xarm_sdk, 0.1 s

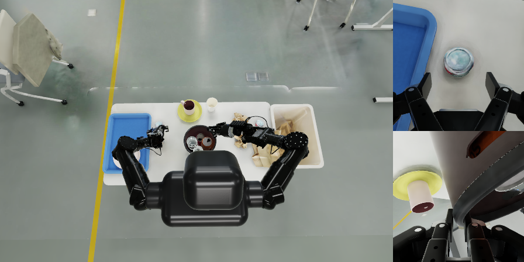R 372 -52 246, 30 70 -64, -70 62 36, 15. L 438 290 76, 57 12 -81, 21 -98 0, 77. Camera 11 32 1375, 29 0 -96, -1 -100 0
right.set_servo_cartesian([372.5, -51.6, 246.1, 151.1, 42.6, -152.3])
right.set_gripper_position(149)
left.set_servo_cartesian([437.7, 289.9, 76.4, 179.9, -35.8, 12.4])
left.set_gripper_position(737)

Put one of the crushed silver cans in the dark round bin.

right.set_servo_cartesian([372.6, -51.7, 246.1, 151.0, 42.5, -152.2])
right.set_gripper_position(109)
left.set_servo_cartesian([441.6, 289.5, 68.5, 179.5, -37.1, 12.2])
left.set_gripper_position(747)
